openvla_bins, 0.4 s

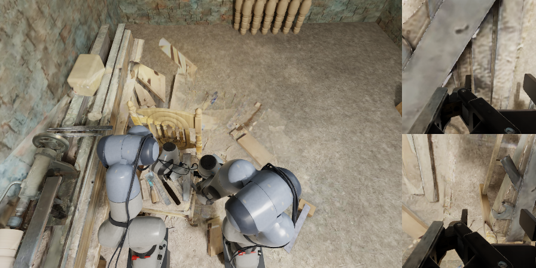R 30 244 1256, 0 37 93, -100 3 -2, 69. L -174 274 1427, -2 61 79, -80 47 -38, 68. Camera 1357, 0 -56 -83

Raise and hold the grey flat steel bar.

81 163 135 129 129 127 169 128 128 128 128 128 128 198
